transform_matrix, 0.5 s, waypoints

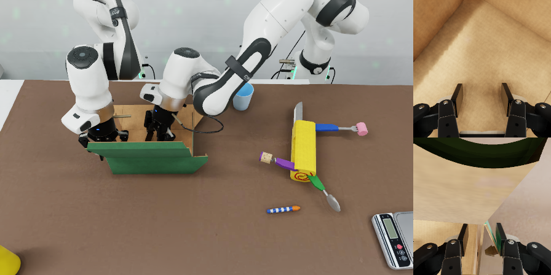R 531 -333 74, 15 -3 -99, 12 -99 5, 40. L 448 -217 17, 29 -37 -89, -80 -60 -1, 52. Camera 1064 -33 896, -59 -1 -81, -1 100 0
right matrix: 0.981 0.123 0.152 0.531 0.129 -0.991 -0.027 -0.333 0.148 0.046 -0.988 0.074; gripper: 0.040
left matrix: 0.527 -0.800 0.286 0.448 -0.712 -0.600 -0.366 -0.217 0.464 -0.011 -0.886 0.017; gripper: 0.052

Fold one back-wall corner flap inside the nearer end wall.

right matrix: 0.993 0.025 0.119 0.531 0.025 -1.000 0.002 -0.329 0.119 0.001 -0.993 0.078; gripper: 0.034
left matrix: 0.550 -0.795 0.255 0.444 -0.719 -0.606 -0.341 -0.211 0.426 0.004 -0.905 -0.012; gripper: 0.053
